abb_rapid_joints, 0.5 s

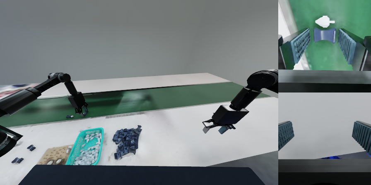R joints 18 5 -111 98 105 29, 377 -441 92, 2 1 -100, -4 -100 -1, 84. L joints -6 46 -48 90 -96 88, 594 510 16, 0 1 -100, 100 -1 0, 46. Torso joints 54. Base. Camera 100 1 559, 84 1 -54, 1 -100 -1
T_ROB_R: MoveAbsJ [18.2,4.6,-111.0,98.1,105.3,28.8], vmax, fine, tool0;
T_ROB_R: g_MoveTo 84.4;
T_ROB_L: MoveAbsJ [-5.6,45.5,-47.7,90.0,-95.9,87.6], vmax, fine, tool0;
T_ROB_L: g_MoveTo 45.6;
Set_torso [54.0];
Set_base [0.0,0.0,0.0];

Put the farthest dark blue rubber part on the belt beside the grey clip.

T_ROB_L: MoveAbsJ [-8.7,46.2,-46.5,90.0,-99.0,88.0], vmax, fine, tool0;
T_ROB_L: g_MoveTo 50.5;
